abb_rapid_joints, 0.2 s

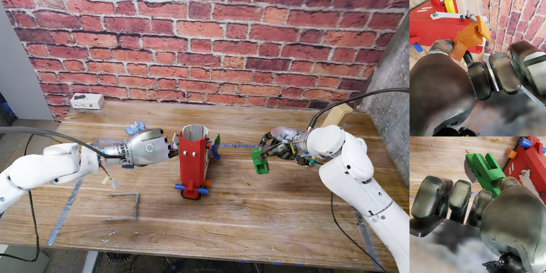R joints -28 -53 -24 -121 -8 -52 50, 572 -162 222, -5 62 -78, -93 27 27, 13, tips 3 -150 242, 3 -170 243, 12 -136 156, 36 -137 150, 50 -146 133. L joints 43 71 17 -121 68 -31 5, 528 121 258, 66 -10 -74, 33 -85 41, 19, tips -39 156 226, -39 187 225, -16 150 130, 6 152 125, 21 163 111. Camera 35 -25 880, 68 4 -74, 7 -100 0
T_ROB_R: MoveAbsJ [-28.0,-52.5,-24.5,-121.2,-7.6,-52.3,49.7], vmax, fine, tool0;
T_ROB_R: g_MoveTo 12.6;
T_ROB_R: Set_thumb [3.3,-149.6,241.6];
T_ROB_R: Set_index [3.0,-169.8,243.2];
T_ROB_R: Set_middle [12.1,-136.3,155.8];
T_ROB_R: Set_ring [36.1,-137.2,149.8];
T_ROB_R: Set_little [49.9,-145.9,132.7];
T_ROB_L: MoveAbsJ [42.7,70.9,16.7,-121.4,67.9,-31.2,5.4], vmax, fine, tool0;
T_ROB_L: g_MoveTo 18.9;
T_ROB_L: Set_thumb [-38.9,156.2,226.3];
T_ROB_L: Set_index [-38.7,187.3,224.9];
T_ROB_L: Set_middle [-16.0,150.0,130.3];
T_ROB_L: Set_ring [5.8,151.7,124.8];
T_ROB_L: Set_little [20.9,163.2,111.0];

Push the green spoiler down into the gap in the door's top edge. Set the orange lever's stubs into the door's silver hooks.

T_ROB_R: MoveAbsJ [-29.8,-48.7,-23.1,-122.9,-6.7,-54.1,46.7], vmax, fine, tool0;
T_ROB_R: g_MoveTo 0.0;
T_ROB_R: Set_thumb [3.3,-149.4,241.7];
T_ROB_R: Set_middle [12.1,-136.2,155.9];
T_ROB_R: Set_ring [36.1,-137.3,149.7];
T_ROB_L: MoveAbsJ [38.9,68.9,16.3,-122.4,70.9,-37.9,5.3], vmax, fine, tool0;
T_ROB_L: g_MoveTo 0.0;
T_ROB_L: Set_index [-38.7,187.2,224.9];
T_ROB_L: Set_middle [-16.0,149.9,130.4];
T_ROB_L: Set_ring [5.8,151.7,124.7];
